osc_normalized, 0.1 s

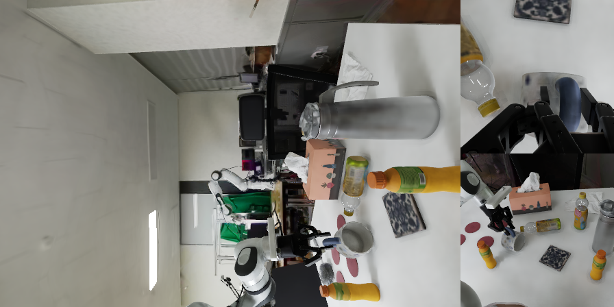R 547 55 125, -15 -48 -87, -95 32 -1, 34. Camera 102 -614 386, 81 58 7, 5 6 -100

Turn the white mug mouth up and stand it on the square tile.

[0.002, 0.006, 0.000, 0.107, -0.035, 0.002, 0.20]
